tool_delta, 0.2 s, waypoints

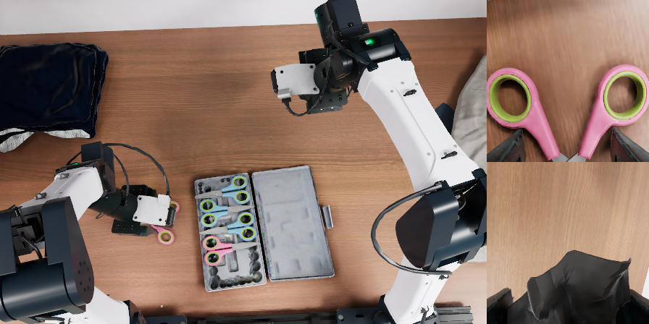R 125 690 419, -22 92 33, -15 -37 92, 68. L -200 882 200, 41 91 -5, -12 0 -99, 53. Camera 896, 0 93 36, 100 0 0

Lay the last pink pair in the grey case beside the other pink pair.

R501500500500502500460 L499504501499499499484
